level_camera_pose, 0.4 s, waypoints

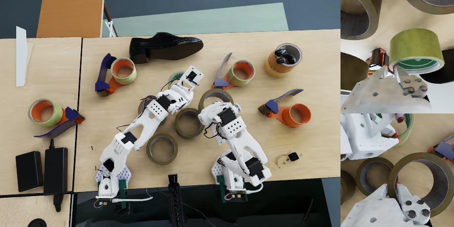R 120 579 164, -11 95 30, 87 -5 49, 9. L 65 603 247, 48 72 50, -74 3 67, 6. Camera 696, 2 96 26, 100 -2 0
R530645291489595530587495549009 L516651312548572550426503567006

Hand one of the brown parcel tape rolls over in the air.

R531645290489595529587495550000 L517657311548572550426503567000
